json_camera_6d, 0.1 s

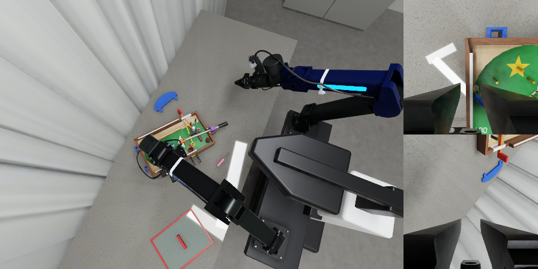R 160 -222 839, -71 -11 69, -70 16 -69, 28. L -165 139 835, -18 37 91, -50 -83 23, 26. Camera 962, 0 -28 -96
{"right": {"position": [0.160, -0.222, 0.839], "rotation": [0.038, 0.981, 0.189, -0.701, 0.161, -0.695], "gripper": 0.028}, "left": {"position": [-0.165, 0.139, 0.835], "rotation": [-0.848, 0.412, -0.334, -0.498, -0.835, 0.234], "gripper": 0.026}}

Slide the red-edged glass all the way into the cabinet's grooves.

{"right": {"position": [0.160, -0.221, 0.839], "rotation": [0.038, 0.981, 0.189, -0.701, 0.161, -0.695], "gripper": 0.028}, "left": {"position": [-0.166, 0.144, 0.844], "rotation": [-0.848, 0.413, -0.332, -0.500, -0.833, 0.239], "gripper": 0.024}}
